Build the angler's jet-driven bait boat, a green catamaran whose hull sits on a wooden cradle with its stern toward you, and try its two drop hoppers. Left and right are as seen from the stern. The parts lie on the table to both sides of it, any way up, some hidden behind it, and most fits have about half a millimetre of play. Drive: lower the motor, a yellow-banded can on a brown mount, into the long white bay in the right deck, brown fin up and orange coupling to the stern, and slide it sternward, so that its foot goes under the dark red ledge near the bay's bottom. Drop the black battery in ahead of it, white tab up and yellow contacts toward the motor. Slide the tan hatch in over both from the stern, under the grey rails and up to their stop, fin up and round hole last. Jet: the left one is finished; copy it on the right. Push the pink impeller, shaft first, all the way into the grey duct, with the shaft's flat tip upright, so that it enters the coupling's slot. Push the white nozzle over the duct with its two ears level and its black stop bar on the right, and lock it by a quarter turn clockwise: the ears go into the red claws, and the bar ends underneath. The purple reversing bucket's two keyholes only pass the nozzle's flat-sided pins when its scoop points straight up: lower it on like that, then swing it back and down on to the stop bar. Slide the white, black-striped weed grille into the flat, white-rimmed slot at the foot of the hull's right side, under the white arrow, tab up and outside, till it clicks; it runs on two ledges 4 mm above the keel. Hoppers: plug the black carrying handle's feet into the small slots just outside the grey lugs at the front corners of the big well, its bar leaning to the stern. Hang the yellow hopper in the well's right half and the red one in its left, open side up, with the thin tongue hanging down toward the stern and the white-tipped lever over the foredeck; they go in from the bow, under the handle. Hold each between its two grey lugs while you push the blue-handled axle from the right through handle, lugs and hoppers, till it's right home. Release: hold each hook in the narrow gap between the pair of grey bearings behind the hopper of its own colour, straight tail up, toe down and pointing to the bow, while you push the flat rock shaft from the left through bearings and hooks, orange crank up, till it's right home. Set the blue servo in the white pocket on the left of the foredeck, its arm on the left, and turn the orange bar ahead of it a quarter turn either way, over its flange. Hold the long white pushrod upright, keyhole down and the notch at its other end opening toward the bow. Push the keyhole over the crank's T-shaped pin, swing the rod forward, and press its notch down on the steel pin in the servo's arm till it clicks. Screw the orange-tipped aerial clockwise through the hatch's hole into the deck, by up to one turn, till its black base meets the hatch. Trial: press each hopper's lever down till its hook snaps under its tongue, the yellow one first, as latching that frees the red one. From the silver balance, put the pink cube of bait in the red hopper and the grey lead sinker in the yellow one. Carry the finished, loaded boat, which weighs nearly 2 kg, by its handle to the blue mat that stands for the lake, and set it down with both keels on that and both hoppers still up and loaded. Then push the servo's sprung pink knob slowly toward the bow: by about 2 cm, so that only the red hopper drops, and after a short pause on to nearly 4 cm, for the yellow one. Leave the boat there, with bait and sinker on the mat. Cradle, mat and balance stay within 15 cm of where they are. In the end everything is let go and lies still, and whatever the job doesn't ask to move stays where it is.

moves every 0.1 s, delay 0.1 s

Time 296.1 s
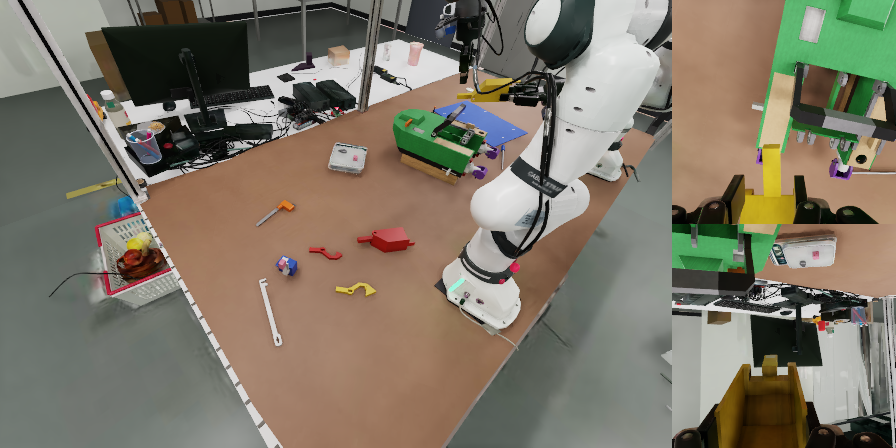C547 R640595488410525537462499408057e788524520 L613591499524597491541498591038e607524387

R500500500450514522490 L496499500512554495500
R499499500445516525490 L497499500514561494500
R499500500442517526490 L497499499514564494500
R499500500441518526490 L498499499515565494500
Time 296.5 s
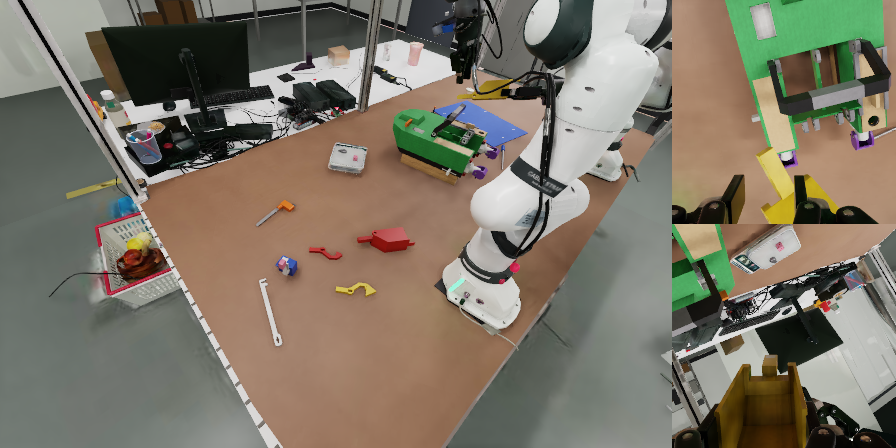C547 R641595488410526536455450426057e788524520 L612591499524597491579485559038e607525387

R499500499440518527490 L498499499515566494500
R499500499440518527490 L498499499515566494500
R499500499440518527490 L498499499515566494500
R499500499440518527490 L498499499516566494500
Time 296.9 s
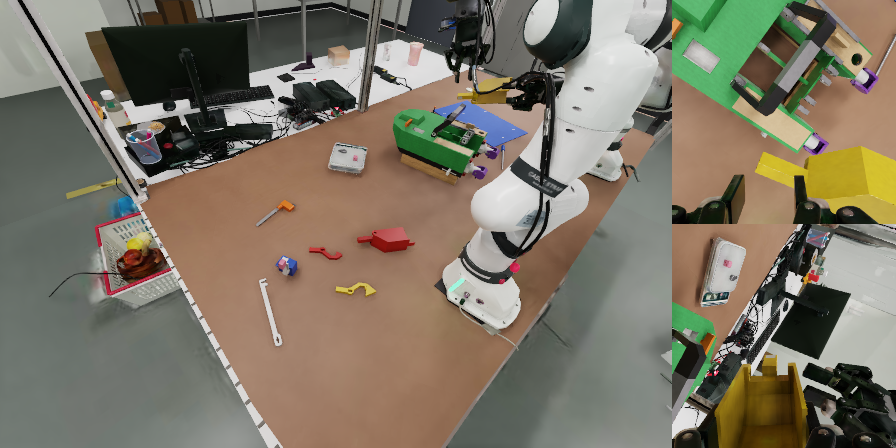C547 R641595488411526536465409479057e788524520 L612591499524597491597475495038e607525387

R498500499440518527490 L497499499516566494500
R498500499440517527490 L497499499516566494500
R499500499440517526490 L497499499516565494500
R499501499440517526490 L498499499516565494500
